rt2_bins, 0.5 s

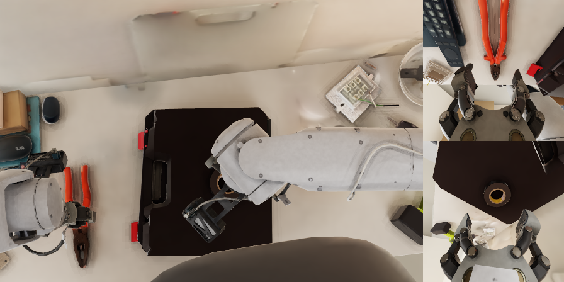R 330 -45 152, 6 3 -100, 80 59 7, 103. L 299 290 69, 0 0 -100, 0 -100 0, 79. Camera 189 20 1020, 24 -3 -97, -11 -99 0

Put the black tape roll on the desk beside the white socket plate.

0 127 138 120 123 138 151 38 127 128 155 128 128 128 87
